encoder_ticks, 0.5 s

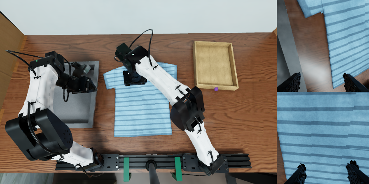R joints 42 138 132 -79 -3 32, 365 78 107, 2 10 -99, 15 -98 -10, 41. L joints 18 103 83 -75 27 26, 319 272 147, 7 -46 -89, -13 -88 45, 44. Camera 64 35 799, 35 3 -94, 1 -100 -3
2528,3623,3545,1153,2010,2414,41,2248,3225,2998,1190,2356,2347,44

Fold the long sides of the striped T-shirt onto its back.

2614,3689,3591,1237,1998,2559,42,2244,3054,2893,1149,2173,2409,45
